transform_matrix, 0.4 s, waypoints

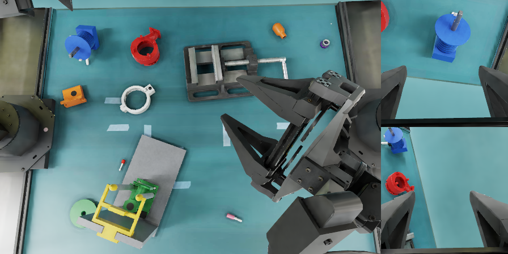R -43 -49 375, 65 71 -26, 58 -24 78, 53. L 202 283 239, 0 2 -100, -16 99 2, 71. Camera -142 2 673, 23 2 -97, -1 -100 -2
right matrix: -0.492 0.576 0.653 -0.043 0.660 -0.243 0.711 -0.049 0.568 0.780 -0.260 0.375; gripper: 0.053
left matrix: -0.987 -0.159 0.002 0.202 -0.159 0.987 0.018 0.283 -0.005 0.017 -1.000 0.239; gripper: 0.071

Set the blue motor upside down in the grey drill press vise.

right matrix: -0.491 0.577 0.653 -0.043 0.659 -0.244 0.711 -0.049 0.570 0.780 -0.260 0.376; gripper: 0.054
left matrix: -0.991 0.106 -0.079 0.252 0.106 0.994 0.010 0.301 0.080 0.002 -0.997 0.122; gripper: 0.072
